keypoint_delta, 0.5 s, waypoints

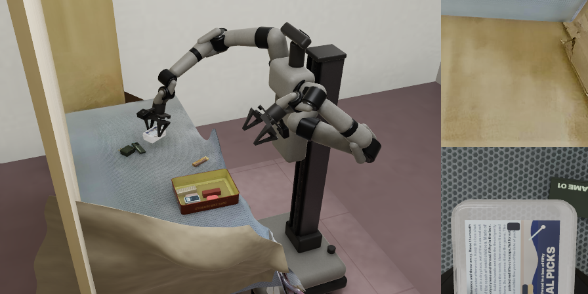R -289 1126 1763, -20 94 -27, -79 1 62, 60. L 104 875 1355, -74 62 -26, 36 4 -93, 89. Camera 1233, 0 56 83, 100 0 0

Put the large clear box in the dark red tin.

R568492339523499527570498431 L500500500498500504502500496
